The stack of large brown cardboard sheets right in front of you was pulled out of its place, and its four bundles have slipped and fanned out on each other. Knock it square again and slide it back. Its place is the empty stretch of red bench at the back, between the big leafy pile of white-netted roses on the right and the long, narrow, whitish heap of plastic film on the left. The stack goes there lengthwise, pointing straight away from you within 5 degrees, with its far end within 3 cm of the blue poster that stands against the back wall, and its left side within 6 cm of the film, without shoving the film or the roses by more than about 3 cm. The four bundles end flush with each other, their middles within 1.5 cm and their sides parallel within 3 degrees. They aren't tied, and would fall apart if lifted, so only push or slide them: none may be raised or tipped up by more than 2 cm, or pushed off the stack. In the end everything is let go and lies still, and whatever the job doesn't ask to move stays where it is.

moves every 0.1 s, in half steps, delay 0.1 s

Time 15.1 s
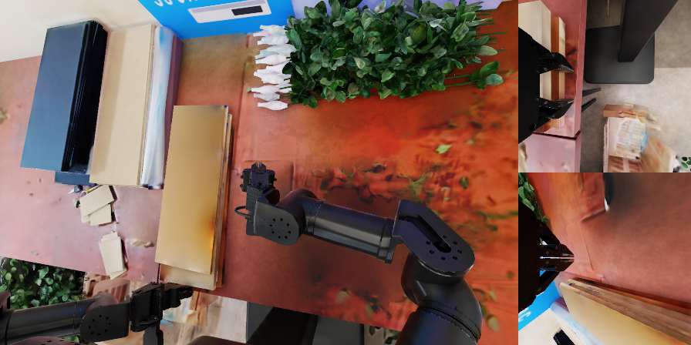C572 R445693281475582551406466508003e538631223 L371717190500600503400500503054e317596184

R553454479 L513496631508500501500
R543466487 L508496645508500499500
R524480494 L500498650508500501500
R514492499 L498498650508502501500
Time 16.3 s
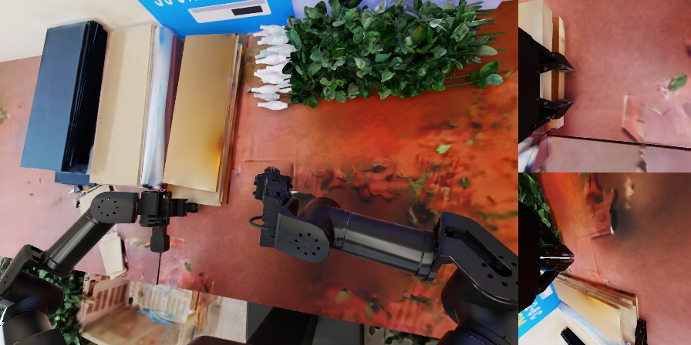C572 R454685278475582552406466508003e548626219 L373717258500600506400500507055e330623202

L501496546
L505496542
L505498540
L505498538
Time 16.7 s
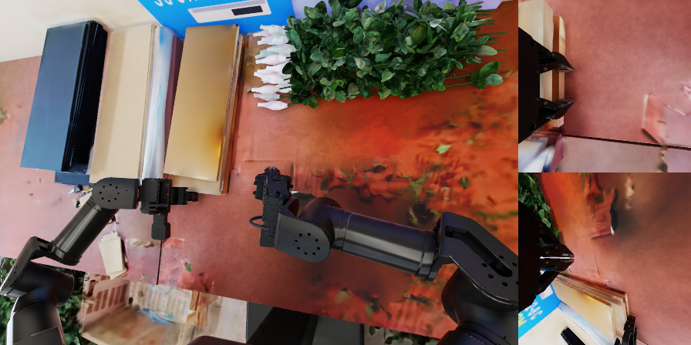C572 R454685278475582552406466508003e548626219 L373717265500600506400499507055e334625208

L503496540
L503496540
L504496534
L504496528
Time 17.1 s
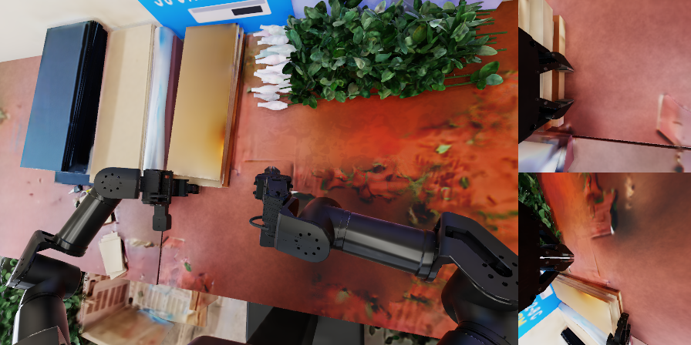C572 R454685278475582552406466508003e548626219 L373717270500600505400499508055e338626212

L504496524496500500500
L505494522488498501500
L505492520480496503500
L503492518476496502500
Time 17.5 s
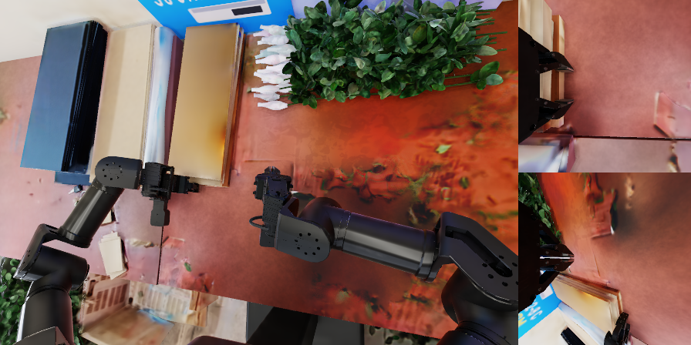C572 R454685278475582552406466508003e548626219 L373717270499600493400500508055e343627219

L503492518482498501500
L503492516488498501500
L503494516
L503496516
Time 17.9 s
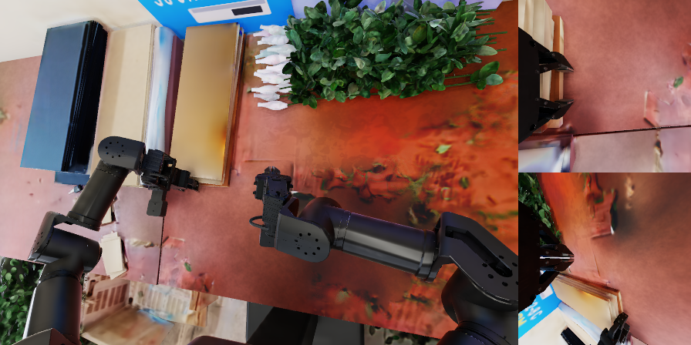C572 R454685278475582552406466508003e548626219 L374716270499598480400501509055e350627226

L503496516506496502500
L503496516506498502500
L503498516
L503498516
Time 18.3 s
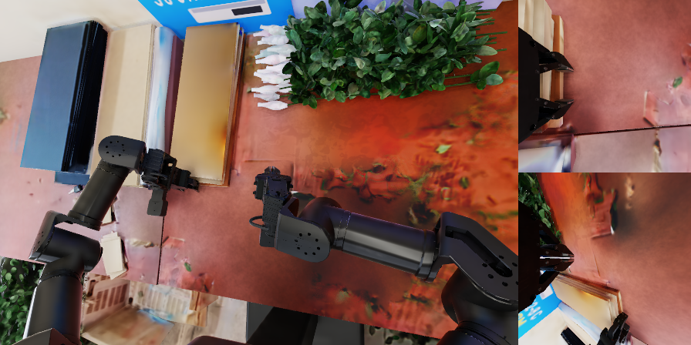C572 R454685278475582552406466508003e548626219 L374716270498598481400500509055e350627227

L503496516
L503496516
L503496516
L503496516
L503496516
L503496516
L503496516
L503494514508496501500
L503492514514496499500
L503492516516496499500
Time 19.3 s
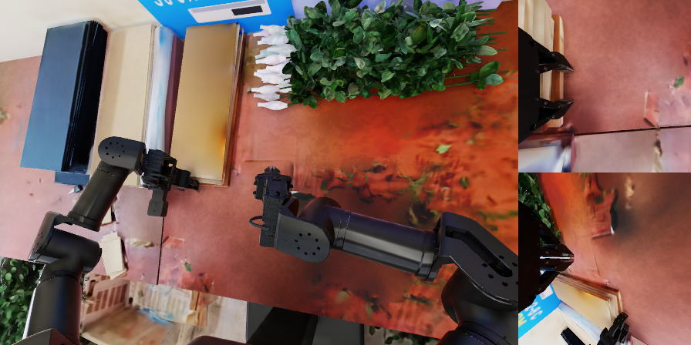C572 R454685278475582552406466508003e548626219 L374716270498599484400499508055e349627225

L503494516514496499500
L503496514512498499500
L503496512508498499500e484490493
L503496510e492490499
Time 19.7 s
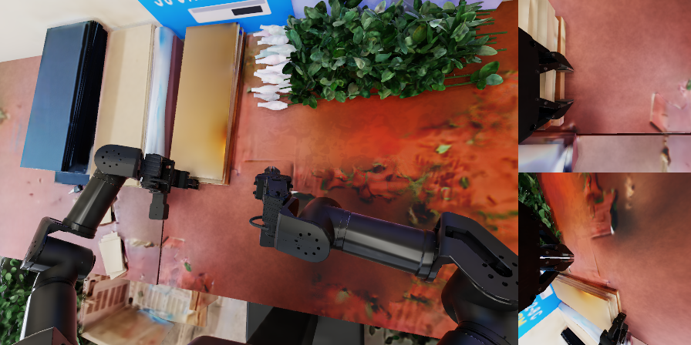C572 R454685278475582552406466508003e548626219 L374716271499600491400500506055e345627221

L501496510
L501496510
L501496510
L501496510
L501496510
L501496510
L501496508
L501496508
L501496510
L501496510
L501496508
L501496508
L503494512
L503494514
L503494516500500500500
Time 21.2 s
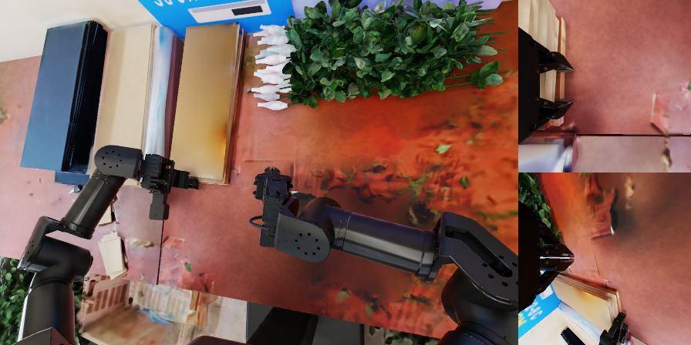C572 R454685278475582552406466508003e548626219 L374716272499600491400500506055e345626222

L503492518
L503494516
L501494516
L501494514
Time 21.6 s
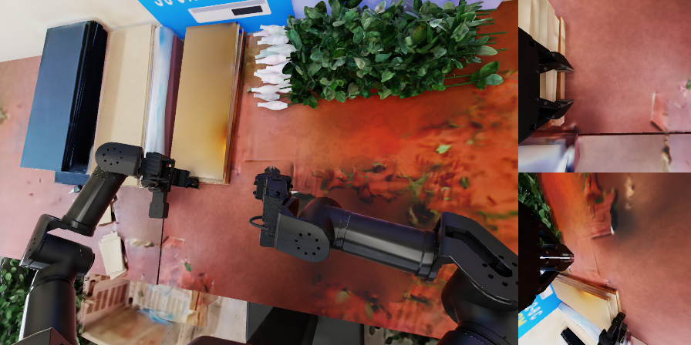C572 R454685278475582552406466508003e548626219 L374716272499599490400500507055e346626223

L501494514
L501494514
L501494512
L503496512
L503496512
L501494512
L501494510
L501496510
L501496510
L501496510
L501496510
L503496510
L503496510
R500500500500500498540 L500494494502498500540
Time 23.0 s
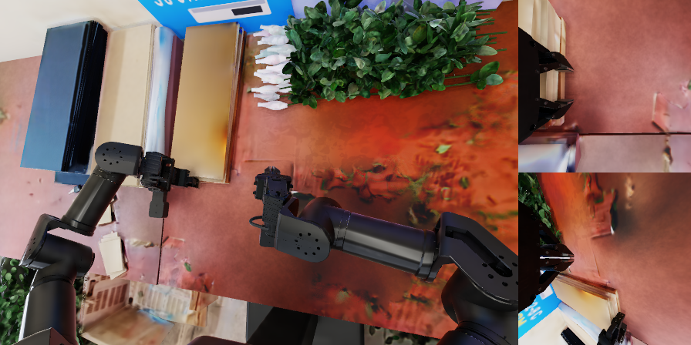C572 R454685278475582552406466508003e548626219 L374716273499599490400499507055e345625222

R500500500500500500540 L500494476502498500540
R498500500500498500540 L497476448500500498540
R498502500500498500540 L493460419498502500522
R500502500500500500540 L491446423500502502510
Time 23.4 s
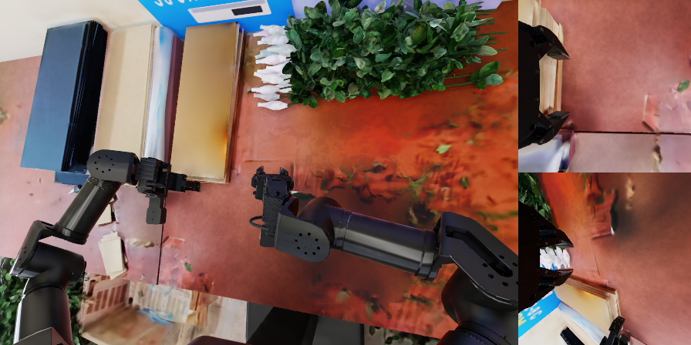C572 R454685278475582552406467507059e548626219 L373709265499600492400500505105e338623216

R500502500500500500540 L497440432
R500500500500500500533 L499456452
R502500500500500500520 L498474468
R502502500500500500508 L501490482
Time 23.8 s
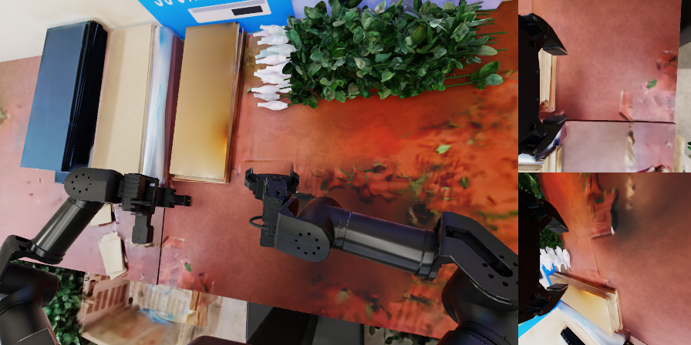C572 R454685278475582552406467508106e548626219 L372700256499600492400499506107e330617208

L499500490
L501504492
L500502494
L500502494
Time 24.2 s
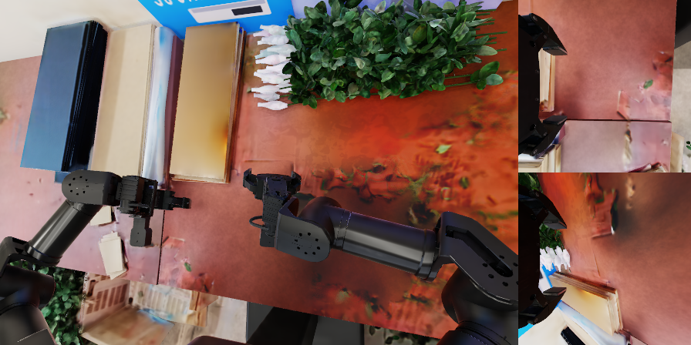C572 R454685278475582552406466507108e548626219 L372700255499600492400499506107e329617207

L500502494
L500502496
hold
hold
